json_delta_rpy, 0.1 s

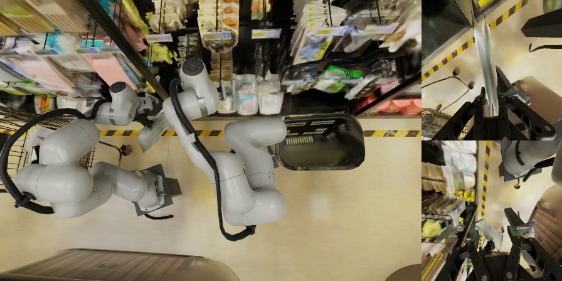R 197 -116 684, 1 11 -99, -100 10 0, 76. L 268 176 481, -23 5 -97, -72 -67 14, 31. Camera -191 -152 1687, 22 3 -98, -32 -94 -10

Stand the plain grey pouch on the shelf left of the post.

{"right": {"position": {"x": 2.1, "y": 0.0, "z": 0.0}, "rotation": {"roll": 0.0, "pitch": -0.3, "yaw": -0.2}}, "left": {"position": {"x": 2.1, "y": 7.5, "z": -12.4}, "rotation": {"roll": 0.9, "pitch": 0.8, "yaw": 2.8}, "grip": 0.00}}
